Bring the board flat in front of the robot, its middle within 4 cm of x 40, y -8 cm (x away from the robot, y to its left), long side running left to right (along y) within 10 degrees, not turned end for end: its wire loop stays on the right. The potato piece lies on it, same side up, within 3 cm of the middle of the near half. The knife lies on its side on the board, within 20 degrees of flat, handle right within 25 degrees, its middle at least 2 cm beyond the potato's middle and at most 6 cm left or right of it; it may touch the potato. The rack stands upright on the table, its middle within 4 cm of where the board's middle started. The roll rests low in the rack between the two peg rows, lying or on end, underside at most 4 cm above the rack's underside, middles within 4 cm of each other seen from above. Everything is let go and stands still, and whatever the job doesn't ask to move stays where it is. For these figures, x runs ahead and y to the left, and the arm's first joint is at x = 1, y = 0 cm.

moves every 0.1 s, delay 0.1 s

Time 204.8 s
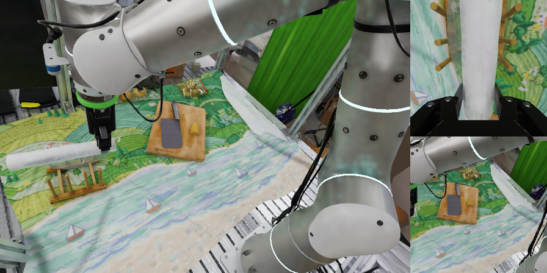C544 R453652371499600500547501412044e550493326

R504513499
R502514499
R502512499
R504513499
R502515500
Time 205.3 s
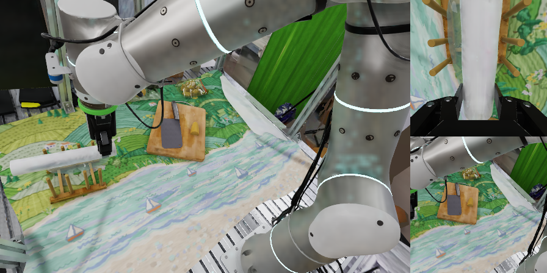C544 R453657371500600500547500412044e547495327

R502511499
R504513498
R502514499
R503512499
R504513499
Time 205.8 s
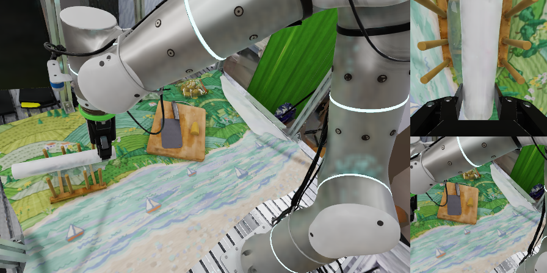C544 R453662370500600500547500412044e544496328

R502515500
R502512500
R504513499
R502514499
R502511499
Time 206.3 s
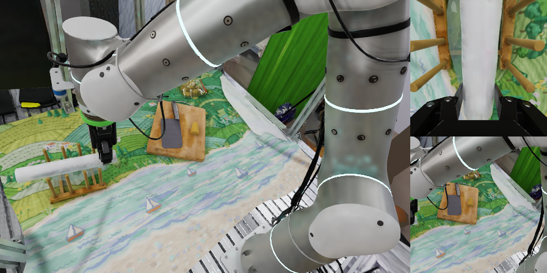C544 R453667371500600500547501412044e541498329

R504513498
R502515499
R503512499
R504512499
R502511500
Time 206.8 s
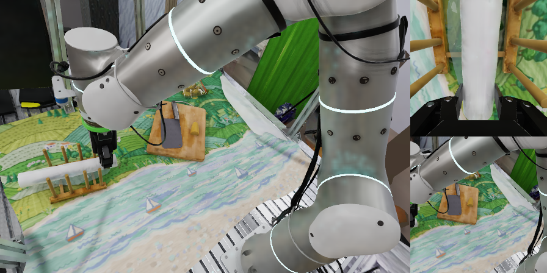C544 R453672371500600500547500412044e538501330

R502511499
R503510499
R502506499500499500521
R502503500500499500521
R502501499500500500521
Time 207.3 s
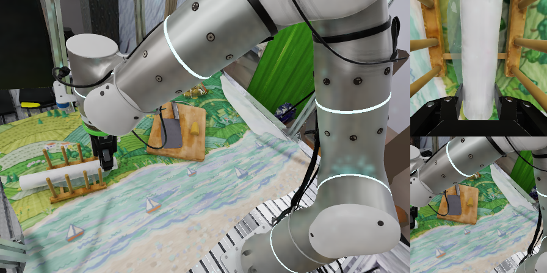C544 R453675371500600500548500412049e537502331

R502501499500500500515
R502501499
R502501499
hold
hold
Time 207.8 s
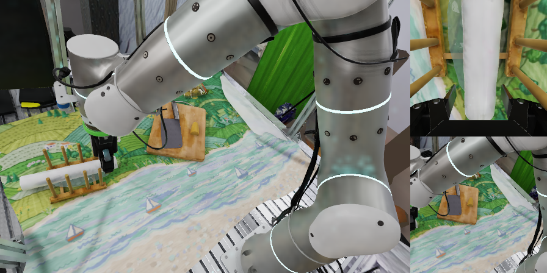C544 R454675370500600500548500412064e538501330

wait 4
R503485502500501500500
R505469505
R503459510500504501489
R501457513500506501489
R498472510500504501489
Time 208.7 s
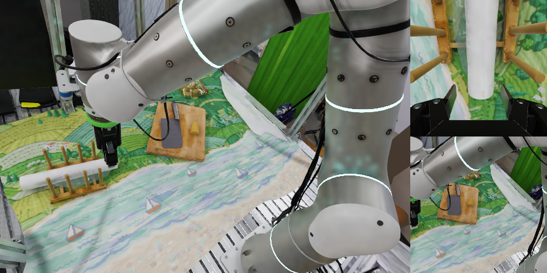C544 R457664373502600500544499410054e543497329

R495487506
R499497501
hold
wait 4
R499500508500503500500e498502503
R495501528500511500500e494507511
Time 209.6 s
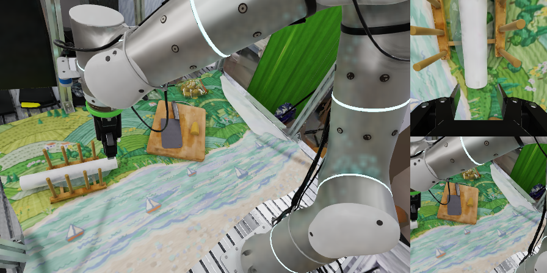C544 R456660374500600500542500409053e545497331

R493502557500522501500e487515522
R494503587500532501500e483523533
R501504613500540500500e481531544
R511506632500545501500e483539552
R523507642501547501500e488544557
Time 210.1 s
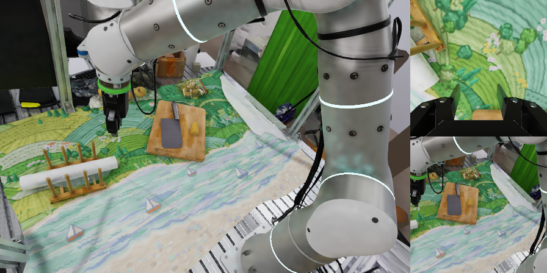C544 R456662412500600498484498401053e540507344

R539509644502547500500e495547559
R549510636502544500500e501549558
R556511620502540500500e507547552
R555510601502534500500e510542544
R546508576502525500500e510534533
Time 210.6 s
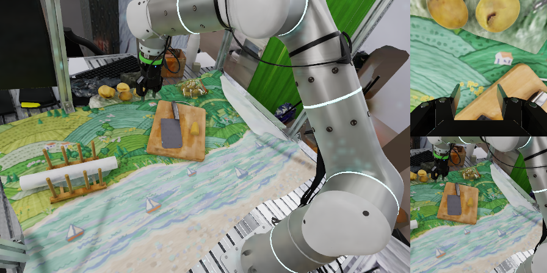C544 R479667468500600498421499439053e539525367

R529505548502515500500e507522520
R511502521501505501500e503510509
R501501505
hold
hold
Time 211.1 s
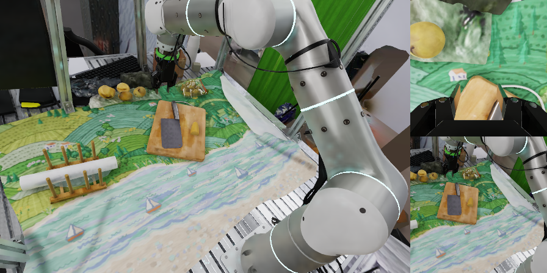C544 R486668479500600499414499449053e542533374

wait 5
R499505500
R499509500
R500514499
R500516499
R501512498
